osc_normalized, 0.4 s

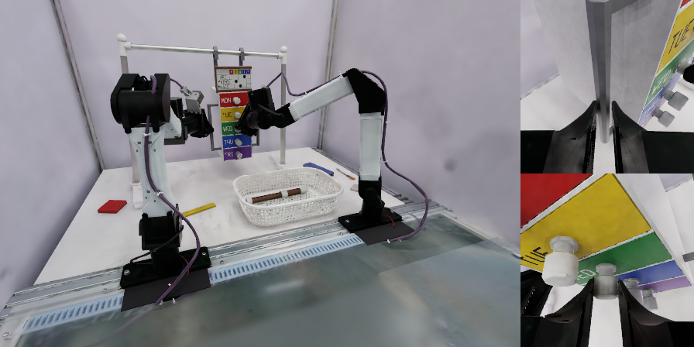R 407 11 238, 98 9 -17, -2 -82 -57, 21. L 451 119 235, 69 -72 2, -72 -69 -2, 12. Camera -499 243 456, 86 -30 -40, -33 -94 0

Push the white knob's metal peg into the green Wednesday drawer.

[-0.072, 0.068, -0.058, -0.041, 0.050, 0.078, 0.11, 0.099, 0.089, 0.042, 0.000, -0.067, 0.144, 1.00]
